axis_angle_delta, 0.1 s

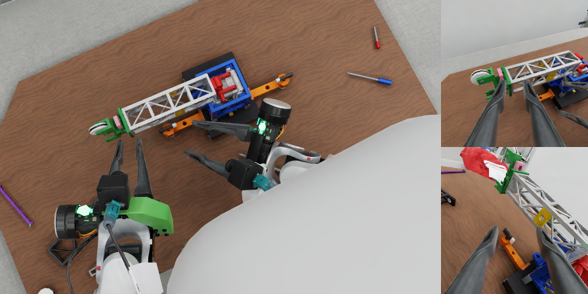R 283 13 117, 71 69 -12, 67 -61 43, 40. L 299 96 175, 88 -39 -26, -41 -91 0, 19. Camera 151 45 817, 15 -8 -99, -45 -89 0

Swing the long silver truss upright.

right position: 0.4 0.1 0.2; rotation: -0.85 -0.52 -0.10 9.5; gripper: 4.1
left position: -0.2 -0.1 0.5; rotation: 0.00 -0.07 -1.00 7.6; gripper: 2.0
